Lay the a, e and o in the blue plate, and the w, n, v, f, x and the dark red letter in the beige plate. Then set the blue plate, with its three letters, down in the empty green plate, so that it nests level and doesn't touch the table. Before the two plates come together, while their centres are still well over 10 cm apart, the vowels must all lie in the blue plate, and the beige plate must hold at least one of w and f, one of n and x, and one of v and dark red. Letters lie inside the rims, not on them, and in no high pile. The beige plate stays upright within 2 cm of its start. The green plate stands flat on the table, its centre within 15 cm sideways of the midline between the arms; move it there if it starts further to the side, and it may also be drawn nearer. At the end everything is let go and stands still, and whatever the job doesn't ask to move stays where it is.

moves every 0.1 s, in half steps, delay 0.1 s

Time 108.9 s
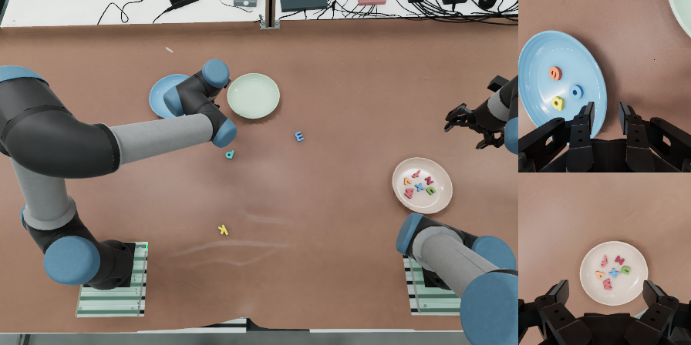C571 R640701344499600500581500442085 L440748403463590521578543454030

hold
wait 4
L492518503
L485536505
L480548509
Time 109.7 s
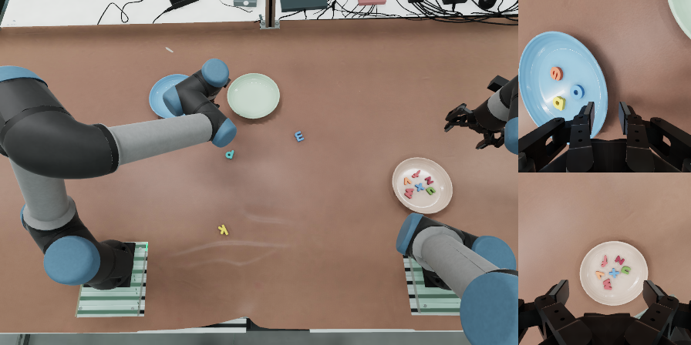C571 R640701344499600500581500442085 L440748403463590521578543454030

L477554512
L481546511
L484536508
L489524506
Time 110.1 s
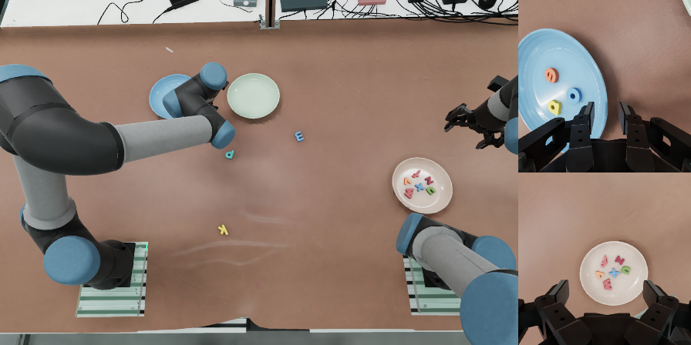C571 R640701344499600500581500442085 L438753404463591521578542454030

L491516503
L494512502501500502470
L494508502501500502470
L496504501501500502470
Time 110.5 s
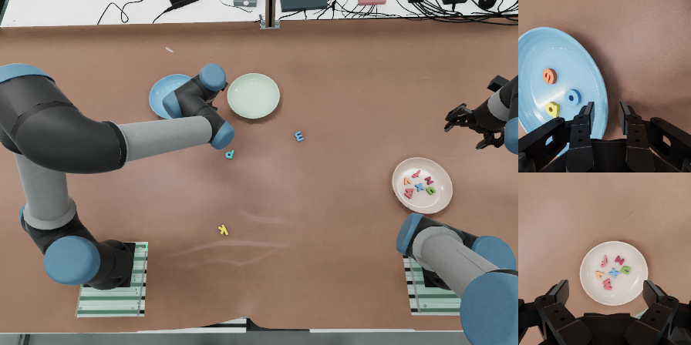C571 R640701344499600500581500442085 L437754404463590521578543454030

L496500501
L498486501500500500480
L498472501500500500493
L500470500500498500494
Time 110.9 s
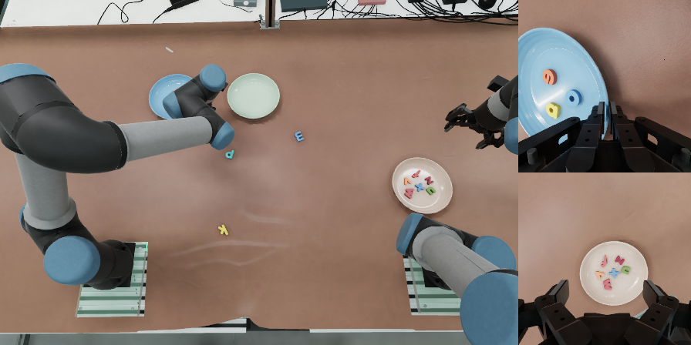C571 R640701344499600500581500442085 L437754404463590522578543454006

L500468500500498500494
L501474502
L503480501
L503484503
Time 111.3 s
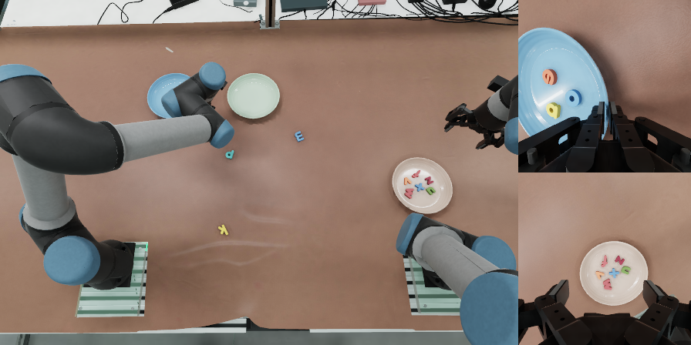C571 R640701344499600500581500442085 L436752404462590521578543454006

L503488503
L503488503
L503490503
L503490503
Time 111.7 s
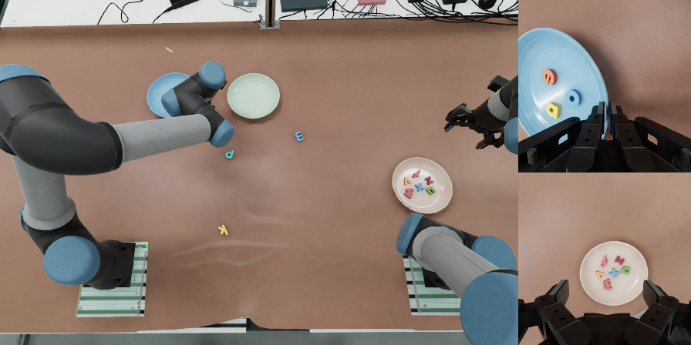C571 R640701344499600500581500442085 L436751404462590521578543454006

L503494503
L503496501
hold
hold
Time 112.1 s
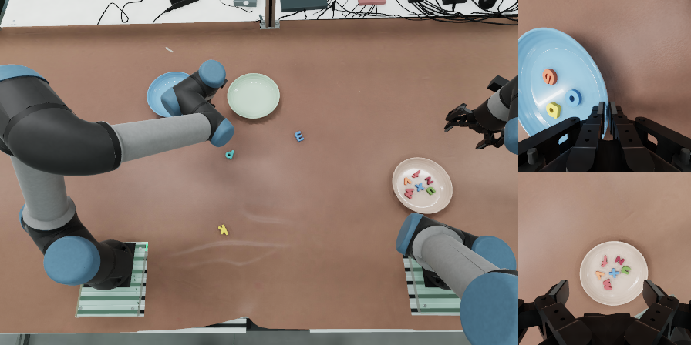C571 R640701344499600500581500442085 L437750404462590521578543455006

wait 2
L500488500
L502472499
L534450501
L566434500
L610444500
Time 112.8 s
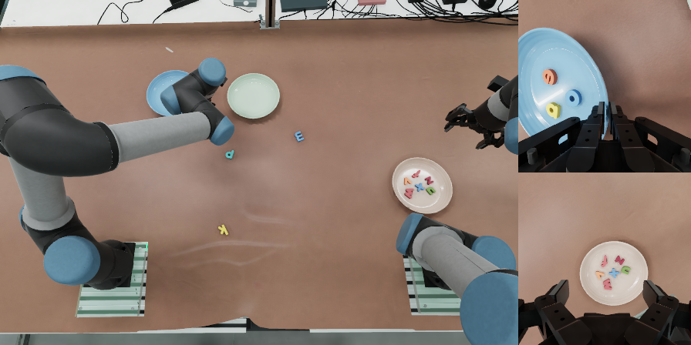C571 R640701344499600500581500442085 L439746405462590521578543455006

L646458500
L671476499
L686490499
L694500498
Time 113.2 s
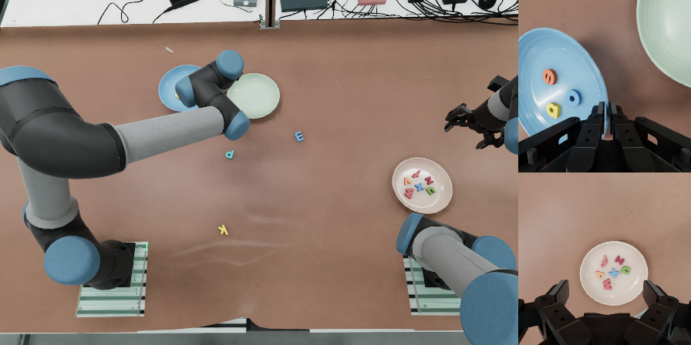C571 R640701344499600500581500442085 L456741405463590521578543455006

L696504497
L698506497
L697508495
L697510495
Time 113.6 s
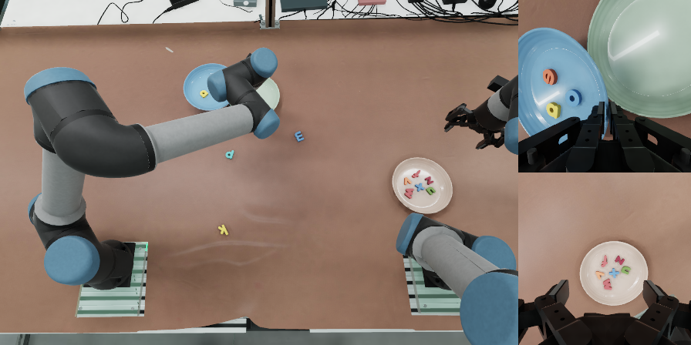C571 R640701344499600500581500442085 L477740405463590521578543455006

L697510495
L676518496
L653524495
L609528496
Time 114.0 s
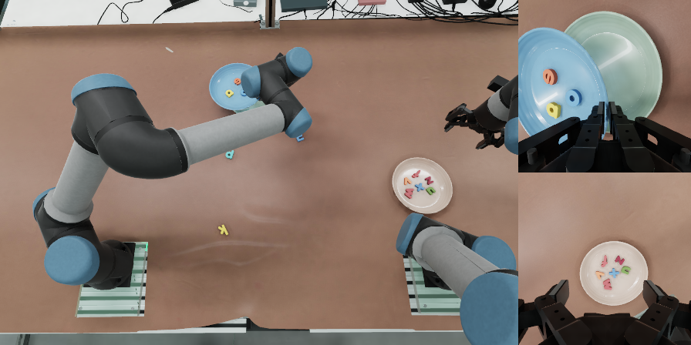C571 R640701344499600500581500442085 L500740405463590521578543455006

L572532494
L542526494
L521522495
L511518496
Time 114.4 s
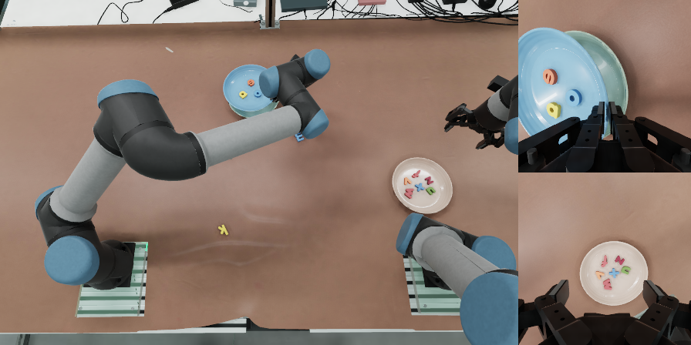C571 R640701344499600500581500442085 L510742405463590521579543455006

L507514495
L505512496
L503512497
L503510497
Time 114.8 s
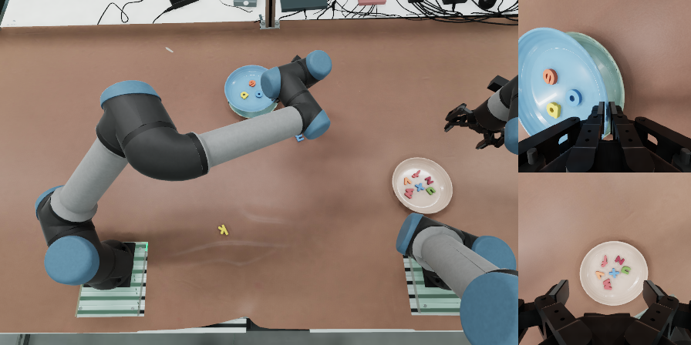C571 R640701344499600500581500442085 L511743405463590521578543455006

L501508497
L501504497
hold
hold
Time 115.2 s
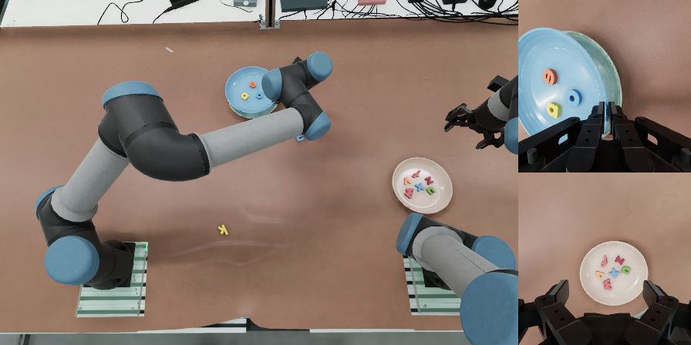C571 R640701344499600500581500442085 L511744405462590521578543455006

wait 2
L499508503
L499518504
L499528504
L499536504
L497534503
L497530503
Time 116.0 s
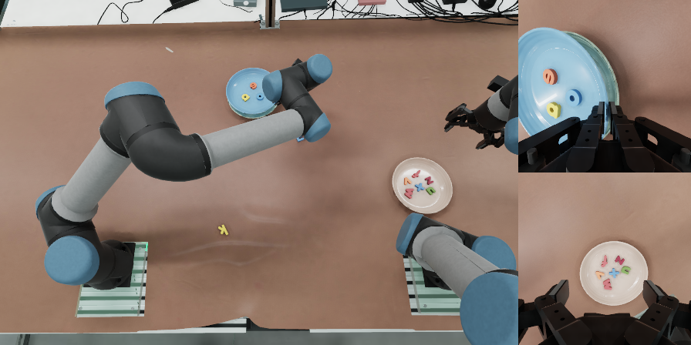C571 R640701344499600500581500442085 L512747405462590521578543455006

L497522503
L496516501
L496510501
L494506502
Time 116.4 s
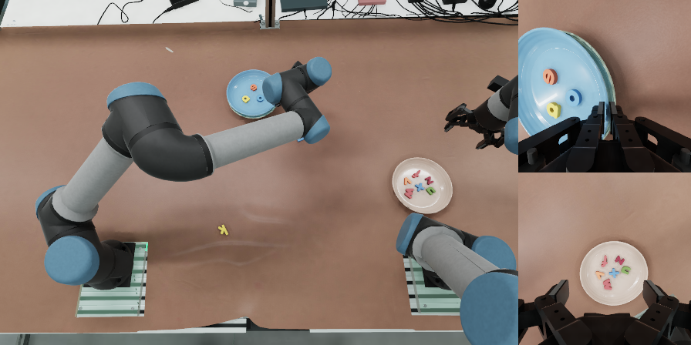C571 R640701344499600500581500442085 L512749405463590521578543455006

L494506502
L496504501
L497504503
L497502503
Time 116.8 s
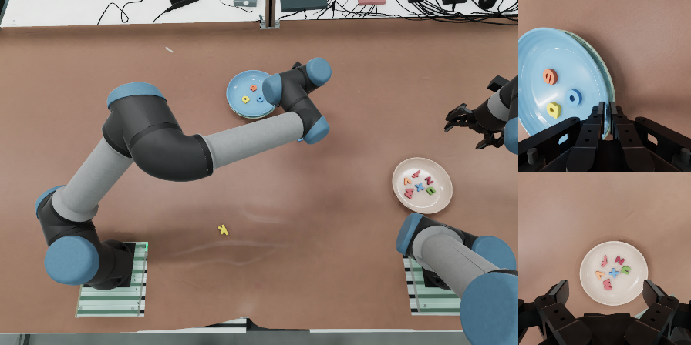C571 R640701344499600500581500442085 L512750405462590521578543455006

hold
hold
hold
L500498500500500500518
L502498499500500500518
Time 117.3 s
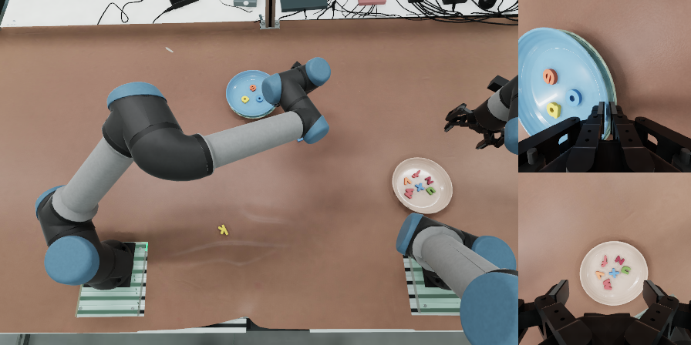C571 R640701344499600500581500442085 L511750405462590521578543455006

L505490496500500500518
L507482495500500500518
L512450487500500500512
L517420477
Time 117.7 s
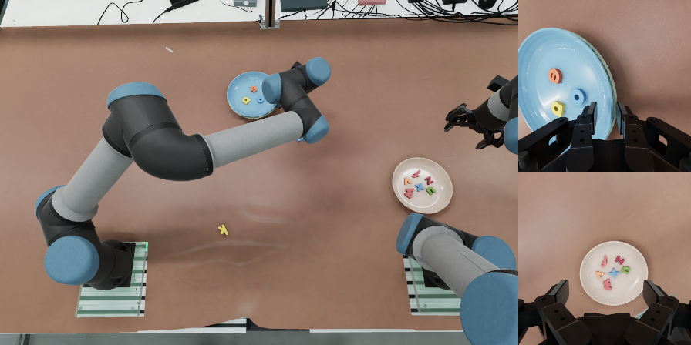C571 R640701344499600500581500442085 L511750405462590521578543455024

L491384461501500497540
L465356449501500497540
L416360440501500497540
L375374438501500497540
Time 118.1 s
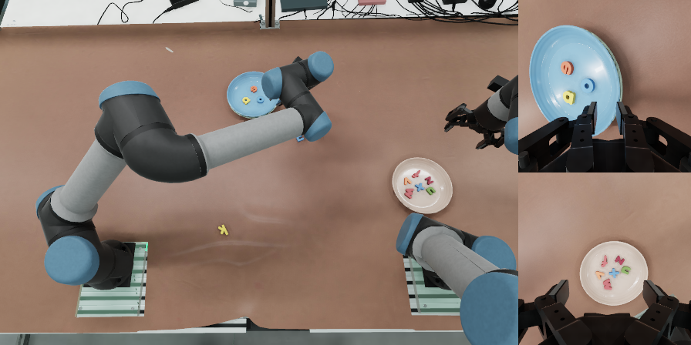C571 R640701344499600500581500442085 L509737401462590521578544455034

L345394438501500497540
L327410442501502497538
L336428449501500497524
L349440455499500498521
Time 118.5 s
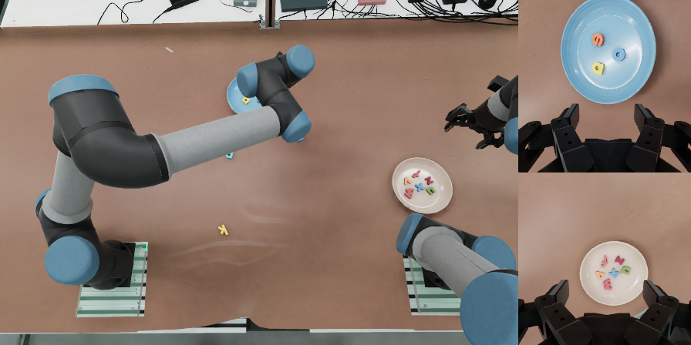C571 R640701344499600500581500442085 L493726395462590521578543455067

L382454465500500500515
L410464474
L443474482
L467482490
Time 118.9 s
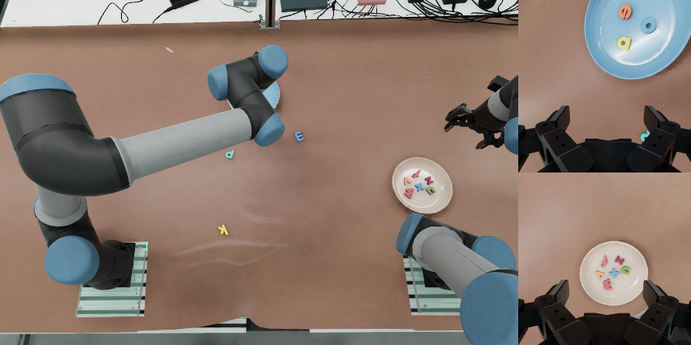C571 R640701344499600500581500442085 L478721390462590521578543455085

L483486495
L492490496
L497492499
L499492498
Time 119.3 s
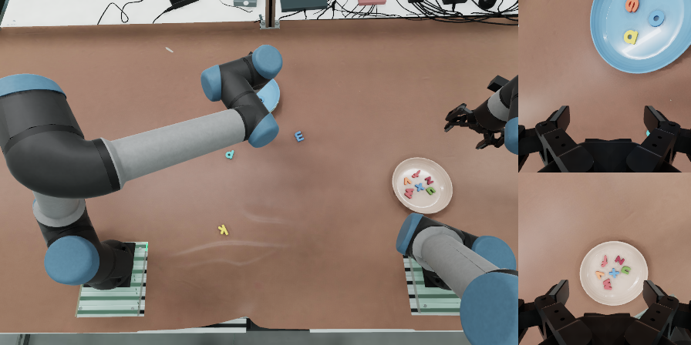C571 R640701344499600500581500442085 L475720389462590521578544455085

L500492500
L500494500
hold
hold
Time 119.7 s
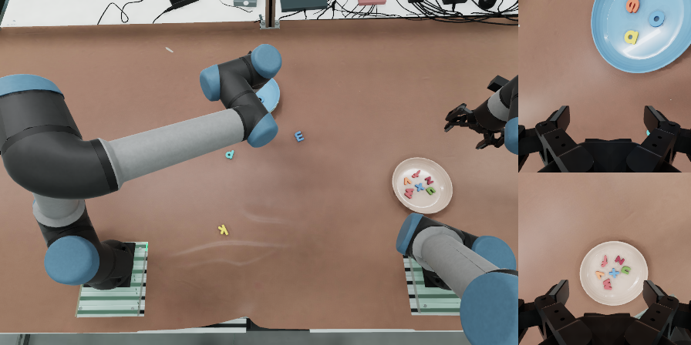C571 R640701344499600500581500442085 L475719389462590521578543455085

hold
hold
hold
hold
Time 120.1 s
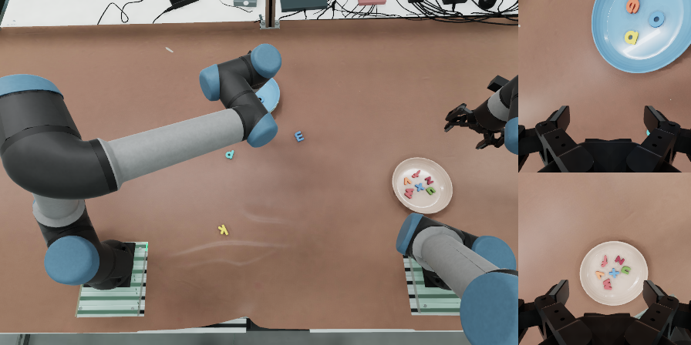C571 R640701344499600500581500442085 L475718389462590521578543455085

hold
hold
hold
hold
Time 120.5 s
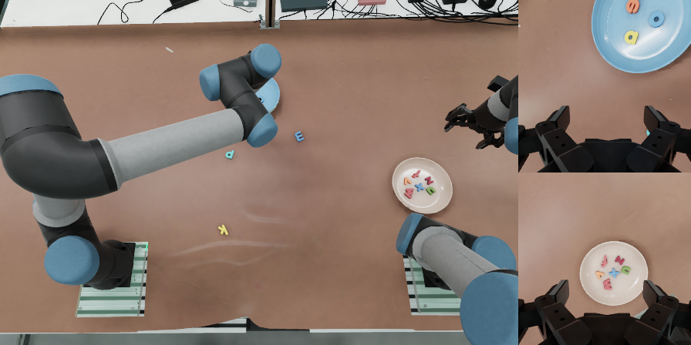C571 R640701344499600500581500442085 L475718389462590521578543455085

hold
hold
hold
hold
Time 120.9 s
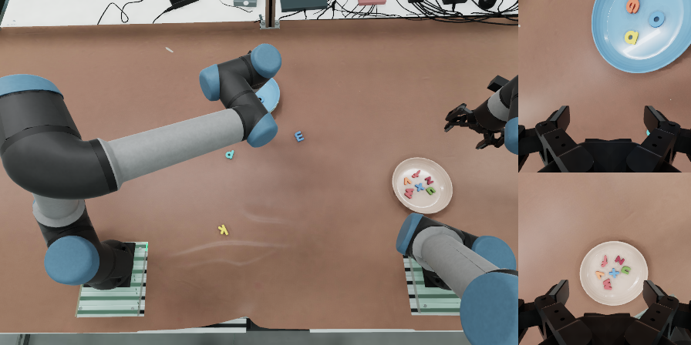C571 R640701344499600500581500442085 L475718389462590521578543455085

done
